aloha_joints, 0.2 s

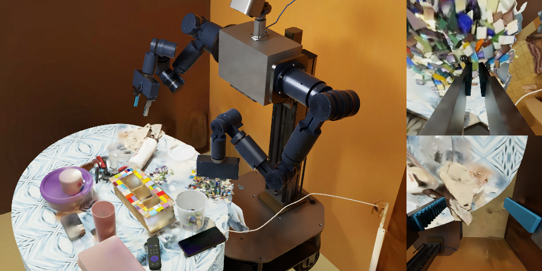R joints 121 -66 60 132 35 -129 -130, 307 -433 130, 28 -1 -96, -1 -100 1, 91. L joints -102 -104 161 -104 -8 122 57, 271 129 18, 0 1 -100, -74 67 1, 10. Camera 1127 1303 1279, -46 -69 -56, -83 56 0
[-1.785, -1.818, 2.803, -1.815, -0.140, 2.122, 0.999, 0.11, 2.114, -1.159, 1.048, 2.312, 0.615, -2.245, -2.260, 0.99]

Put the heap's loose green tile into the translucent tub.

[-1.828, -1.855, 2.771, -1.861, -0.173, 2.213, 0.996, 0.02, 2.114, -1.159, 1.048, 2.312, 0.615, -2.245, -2.260, 0.99]
